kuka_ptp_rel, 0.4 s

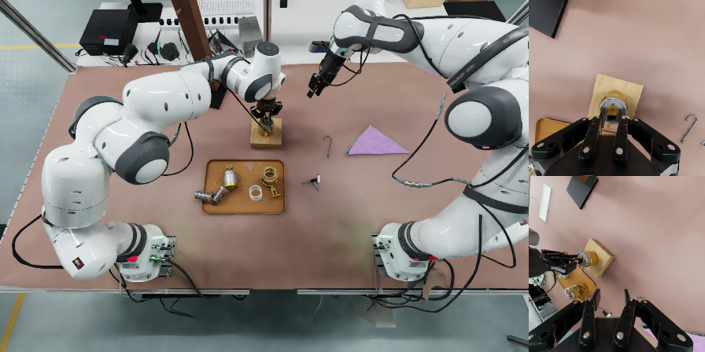R joints 11 30 13 -86 19 109 -20, 585 -190 222, -25 32 -91, 54 -74 -41, 50. L joints -50 41 7 -80 -3 120 -56, 518 15 141, 0 0 -100, 21 -98 0, 28. Camera -53 17 935, 35 1 -94, -1 -100 -1

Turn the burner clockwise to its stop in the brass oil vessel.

R: GRIP(49.9)
L: PTP_REL {A1 0.28, A2 -0.03, A3 -0.40, A4 -0.63, A5 0.27, A6 0.81, A7 2.25}
L: GRIP(0.0)
